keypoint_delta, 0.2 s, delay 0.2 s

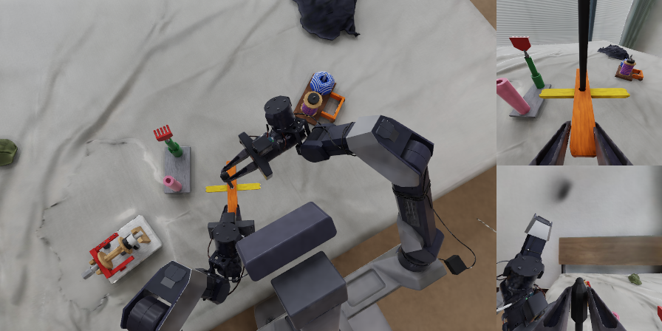R -46 750 145, -83 5 -55, -55 4 84, 19. L -43 914 78, 0 64 77, 100 -6 5, 26. Camera 1070, 0 98 21, 100 0 0

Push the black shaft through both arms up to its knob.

R501513500488502518510501485 L500500500474502498526499501
